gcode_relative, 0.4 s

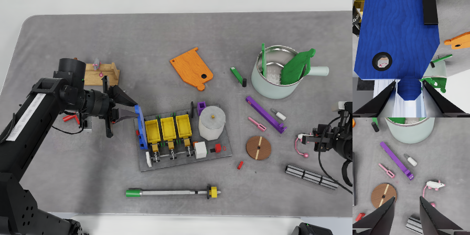R 257 -326 216, 59 10 -80, 1 -99 -12, 26. L 333 144 179, 14 -75 -65, 98 19 0, 26. Camera -1 2 866, 41 4 -91, 2 -100 -3

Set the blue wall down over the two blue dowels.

T2 G91 G1 X-0.8 Y-0.3 Z-5.0 A0.0 B0.0 C0.0 S0.0
